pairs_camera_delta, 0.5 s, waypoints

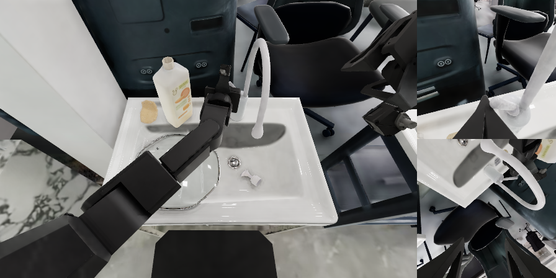R 241 -98 294, -15 -10 98, -75 -64 -17, 49. L 59 -169 601, 24 -66 72, 97 21 -13, 0. Base. Camera 568, 0 -51 -86

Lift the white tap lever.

R: position x=+0 y=+0 z=+0 grip=+1 | L: position x=+2 y=-3 z=-5 rotation rx=+0.9 ry=+0.4 rz=+0.1 | base forward=+0 left=+0 turn_left=+0.0
